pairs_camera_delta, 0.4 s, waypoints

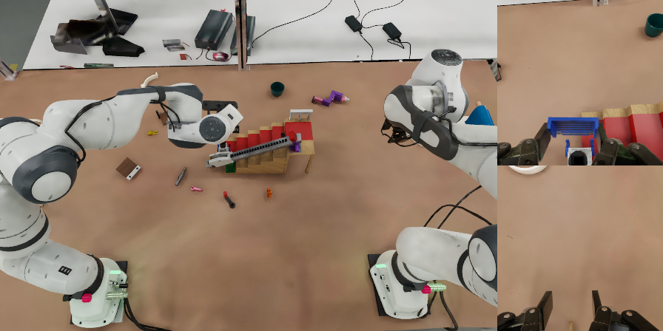R 470 -104 1074, 1 45 89, 15 88 -45, 48. L -103 -137 1213, 0 -11 99, 100 2 0, 56. Camera 1206, -1 -44 -90

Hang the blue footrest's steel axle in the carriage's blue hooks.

R: position x=+0 y=+0 z=+0 grip=-1 | L: position x=+2 y=+17 z=+20 rotation rx=+1.1 ry=-0.3 rz=-1.5 grip=-40
